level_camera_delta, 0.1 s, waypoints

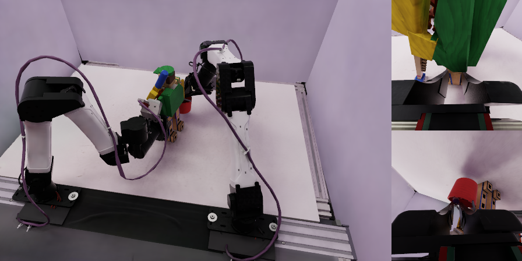R -41 619 820, -40 90 18, 20 28 -94, 16. L -110 625 667, 34 2 94, 94 0 -34, 32. Camera 727, 0 71 70, 100 0 0

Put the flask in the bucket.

R503508501497503499485 L492517499498497509488
